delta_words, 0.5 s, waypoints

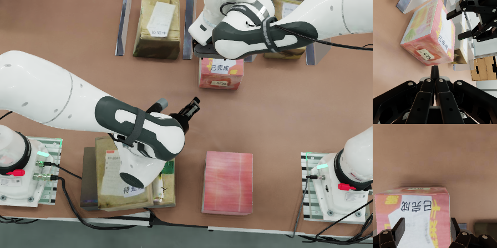R 98 994 562, 2 100 -4, -100 2 7, 71. L 39 995 404, 47 43 77, 54 -83 13, 1. Camera 1160, 1 95 31, 100 -1 0

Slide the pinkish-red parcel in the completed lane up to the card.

R right 19 down 40 near 77 tipaway 13 ccw 1 open 1 L left 26 up 18 near 13 tipaway 1 ccw 1 tipleft 1 close 1
